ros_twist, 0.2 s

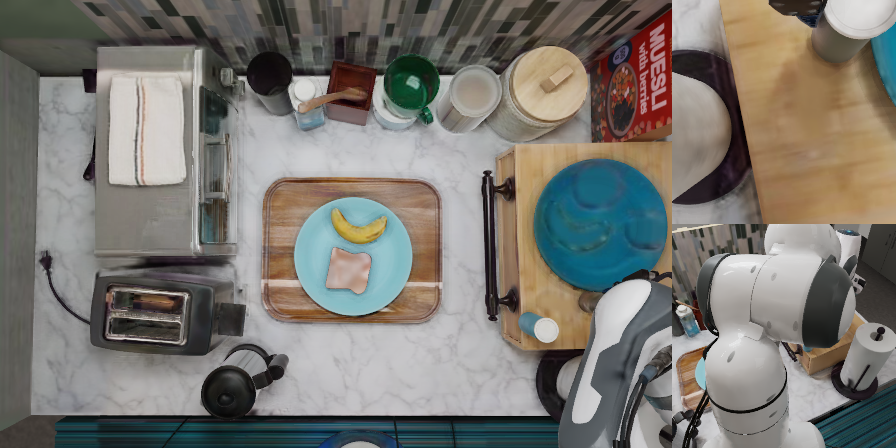R 384 -433 202, 0 0 -100, 99 -15 0, 42. Camera 482 39 1088, 5 1 -100, 0 -100 -1

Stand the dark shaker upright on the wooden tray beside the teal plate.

twist: {linear: {x: -0.002, y: -0.001, z: 0.095}, angular: {x: 0.00, y: 0.00, z: 0.00}}
gripper: {position: 0.002}
